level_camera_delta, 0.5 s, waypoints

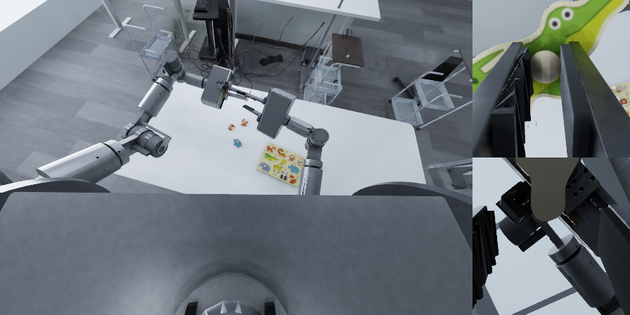R 57 480 447, -79 10 60, -18 90 -39, 40. L 44 502 499, 94 4 -33, -32 30 -90, 11. Base. Head 0 68. Camera 765, 2 92 39, 100 -2 0

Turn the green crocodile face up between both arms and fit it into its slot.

R577491462500500500499 L450542479481494544497 B500500500 E500500
